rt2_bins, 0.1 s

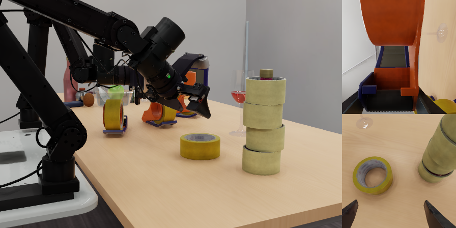R 303 -274 134, 71 21 -67, 25 -97 -3, 87. L 359 24 188, 98 -19 -3, -3 3 -100, 60. Camera -103 -1048 288, 41 89 -18, 91 -42 0

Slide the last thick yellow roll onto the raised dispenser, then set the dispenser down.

0 132 132 124 124 137 127 0 128 128 128 128 128 128 201
